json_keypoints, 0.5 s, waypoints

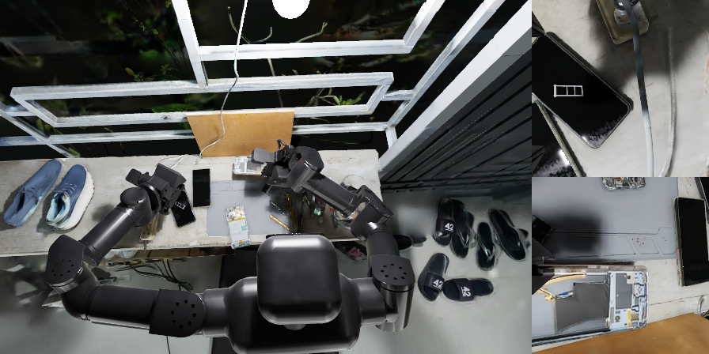R 464 31 71, 5 47 -88, 99 -10 0, 3. L 372 389 83, 0 0 -100, 86 -51 0, 95. Camera 68 53 1216, 32 -2 -95, -7 -100 0
{"right": {"points": [458.2, -25.9, 177.0, 452.7, 32.1, 71.5, 476.0, 29.7, 71.5]}, "left": {"points": [372.5, 389.1, 202.7, 421.9, 359.9, 82.6, 322.4, 418.2, 82.8]}}

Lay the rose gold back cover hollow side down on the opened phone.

{"right": {"points": [392.6, -46.9, 186.4, 392.8, 56.3, 124.4, 411.8, 51.7, 120.2]}, "left": {"points": [372.4, 389.2, 202.6, 422.3, 359.7, 82.5, 321.9, 418.5, 82.7]}}
